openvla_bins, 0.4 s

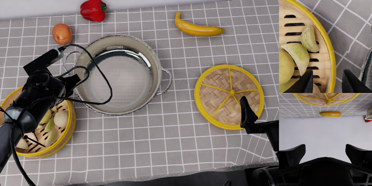R 314 15 649, -16 -84 51, -99 13 -10, 100. L -231 2 730, -19 5 98, 81 -56 19, 29. Camera 800, 0 -34 -94

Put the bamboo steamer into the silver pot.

128 128 128 128 128 128 255 130 126 132 126 126 127 73
